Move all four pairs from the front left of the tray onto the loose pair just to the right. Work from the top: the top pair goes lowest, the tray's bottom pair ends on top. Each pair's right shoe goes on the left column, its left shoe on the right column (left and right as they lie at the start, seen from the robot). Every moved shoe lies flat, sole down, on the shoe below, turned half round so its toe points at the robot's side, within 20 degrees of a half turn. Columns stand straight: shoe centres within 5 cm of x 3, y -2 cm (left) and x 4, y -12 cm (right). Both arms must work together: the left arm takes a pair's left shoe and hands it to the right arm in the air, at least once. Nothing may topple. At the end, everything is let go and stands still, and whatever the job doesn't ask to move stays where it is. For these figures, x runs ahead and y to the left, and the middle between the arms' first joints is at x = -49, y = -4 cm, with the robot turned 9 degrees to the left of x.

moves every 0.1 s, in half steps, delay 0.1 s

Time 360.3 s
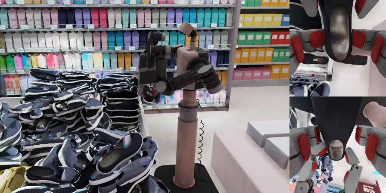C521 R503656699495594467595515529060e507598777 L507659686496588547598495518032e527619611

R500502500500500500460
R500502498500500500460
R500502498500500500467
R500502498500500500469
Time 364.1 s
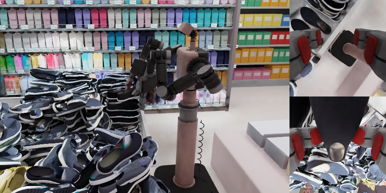C521 R472661699467591474557498418039e509606771 L503672670493594534572482567085e528625607

R488502501498516500490 L496514498500492496500
R488502501496516502490 L496512498500494496500
R482502502496526502490 L494516495498490496500
R488502501498520500490 L496514496500492498500
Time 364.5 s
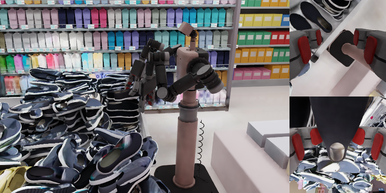C521 R468662700462590479540495408039e510606769 L502676669494594533565479573085e529628606

R490500499496520502490 L498512498500492496500
R488502501494528501490 L496514498499488494500
R492502499498518502490 L498508500500494496500
R494500499498520502490 L498506500500494496500
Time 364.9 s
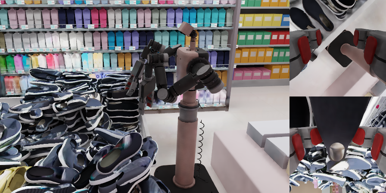C521 R465662700458589483525493403039e512606765 L501679668494595532559477577085e530629606

R492500501496530502490 L498506498500488496500
R494502499498518502490 L498506498501486494500
R496500498 L498508500501488494500
R494500501 L498506500501488494500
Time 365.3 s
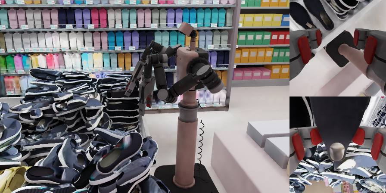C521 R464662700455588487511492401039e514605762 L500680667495595532552475582085e530630606

R494500501 L498506500501486494500
R494502501 L498506500501486494500
R494502499 L500506500503488494500
R496500500 L500504500503488494500
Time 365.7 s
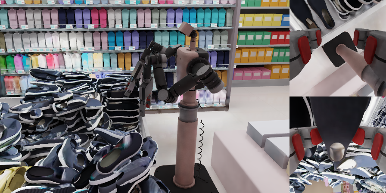C521 R463662700455588487512492401039e514605762 L500682667496595532540472587085e530631607

R496500502 L498504498501488494500
R494500501 L498504500502488496500
R494500501 L498504500502488496500
L500504500500494496500
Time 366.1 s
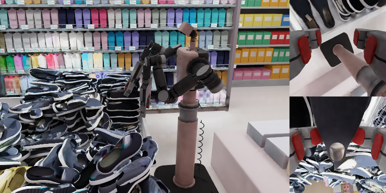C521 R462662701455588487512492401039e513605763 L500683667496594533531469590085e531632607

R496500500 L500502500500494496500
R496500500 L498504500502490496500
R496500500 L498504500502492498500e501504490
R496500500
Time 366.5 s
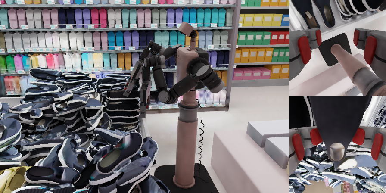C521 R461663701455588487512492401039e513605763 L499684667497594534524468592085e531633607

R496500502 L500504500
L500504500
R496500500 L498502500
R496502500 L498504500
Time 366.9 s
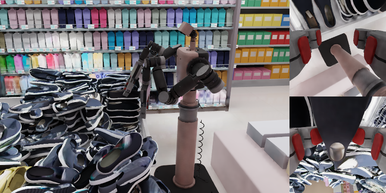C521 R460663701455588487512492401039e513605763 L499684667497594534524468592085e531633606

R498500502
R496500502 L500504498
R494500499
L500502500
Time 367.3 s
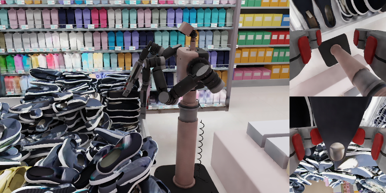C521 R459663701455588487512492401039e513605763 L499685666497594534523468592085e531633605

hold
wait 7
R494510501
R485520504502500502490
R485522506504500502490
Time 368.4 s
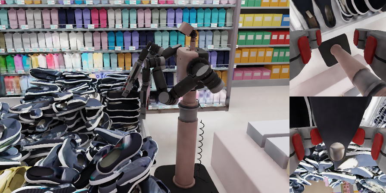C521 R458664701454588488512492401039e513605763 L499685666497594534524468592085e532634605

R485522504504500502490
R486522502504500502490
R487524505504500502490
R489522505e505526494
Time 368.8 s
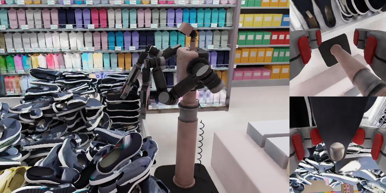C521 R455669702452587490512495401039e513608764 L499685666497594534524468592085e532634605

R492522503e507528495
R500514500500500500540
R502502500500500500540
R502498500500500500540
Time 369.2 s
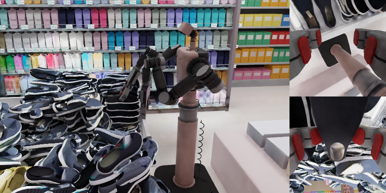C521 R453672702452587490512495401071e513612763 L499685666497594534524468592085e532634605

R502498500500500500515
R502496500500500500514
R502496500500502500505
R508474499496492500500
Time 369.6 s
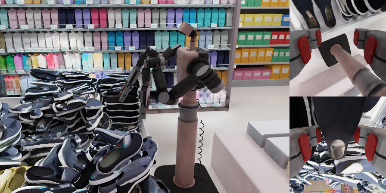C521 R454671702451587490512495401086e513611764 L499685666497594534524468592085e532634605

R514452500494482499500
R518452502496474498500e487496525
R522460502500468496500
R524476503504466496500
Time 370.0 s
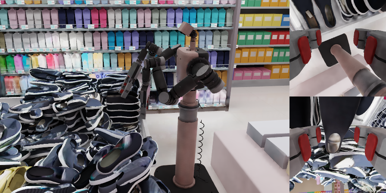C521 R457662702455587481528493404086e511610767 L499685666497594534524468592085e532634605

R521488506508466497500
R523494507510466497520
R525498507512464499520
R523498507512466499506
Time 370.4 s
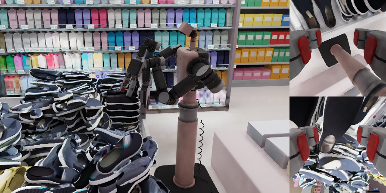C521 R463660703463590476553498415102e509608771 L499685666497594534524468592085e532634605

R523498507512466499500
R523492507510472501500
R521488506508478501500
R516490504506484501500e495480511
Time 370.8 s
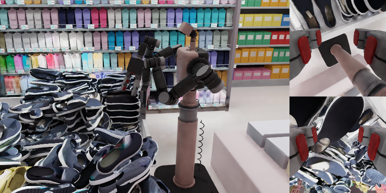C521 R468659704469592475571505430105e508605773 L499685666497594534524468592085e532634605

R523482507508478503500e495474511
R535472510512468503500
R541468509511464505500
R541468511511464505500
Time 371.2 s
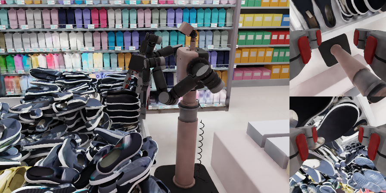C521 R476653706472593476586512450105e508598774 L499685666497594534524468592085e532634605

R541468511509466505500
R541466509509466507500
R541468509511464509500
R543468509509464509500e503462510
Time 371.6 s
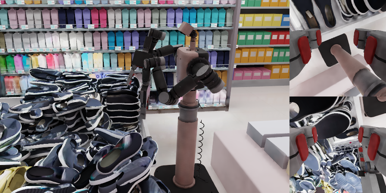C521 R484648708474594476594519472106e508593775 L499685666497594534524468592085e532634605

R543468509509464509500e502462516
R539466512509464511500
R539468510507466511500
R539470508505468511500
